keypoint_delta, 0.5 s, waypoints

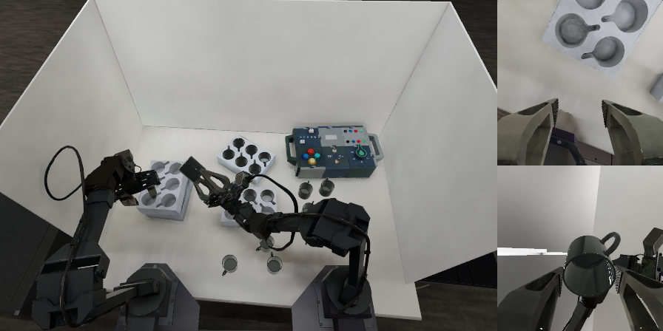R -148 643 367, -68 -58 45, -58 80 15, 50. L -348 788 365, 1 100 1, 92 -1 40, 46. Camera 1030, -2 85 53, 100 2 0

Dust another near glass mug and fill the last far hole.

R502497501492509500508487496 L500499501499500500499500500
